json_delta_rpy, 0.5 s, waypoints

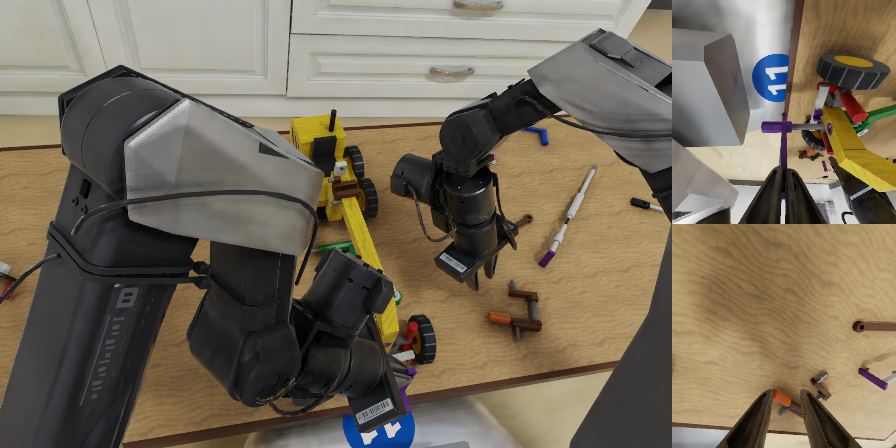R 278 -169 348, -21 -34 -92, 49 -85 20, 26. L 137 5 420, 5 -70 -71, 100 8 -1, 6. Camera -39 181 992, 54 -20 -81, -19 -97 12

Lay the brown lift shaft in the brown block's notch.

{"right": {"position": {"x": -2.6, "y": -24.2, "z": -0.6}, "rotation": {"roll": -0.3, "pitch": 7.9, "yaw": 20.3}}, "left": {"position": {"x": 0.0, "y": 0.1, "z": -1.3}, "rotation": {"roll": -0.2, "pitch": -0.2, "yaw": 0.1}, "grip": 0.00}}
